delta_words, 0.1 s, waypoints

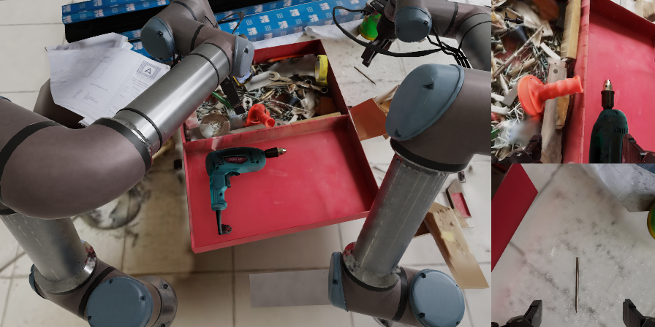R 397 849 712, 0 100 1, 75 0 66, 87. L -31 780 492, 34 84 -41, 22 -50 -84, 87. Camera 944, -1 92 38, 100 1 0

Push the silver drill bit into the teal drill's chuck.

R left 6 down 14 away 5 tipaway 0 L right 0 tipaway 0 open 1
